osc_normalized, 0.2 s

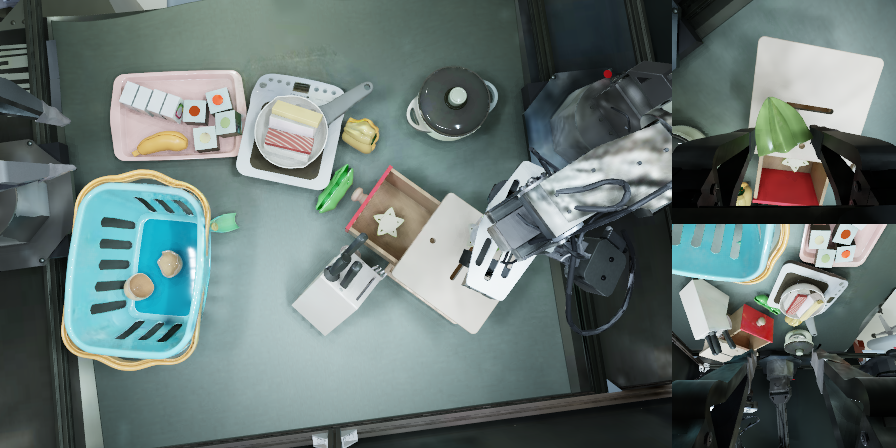R -5 -231 305, -1 63 -78, -100 -2 0, 42. L 146 230 178, 9 9 -99, 83 -56 3, 46. Camera 143 36 774, -6 1 -100, 13 99 0

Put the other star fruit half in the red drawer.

[0.000, 0.000, 0.000, 0.000, 0.000, 0.000, -0.39, -0.145, -0.298, 0.016, -0.065, -0.045, -0.120, 1.00]
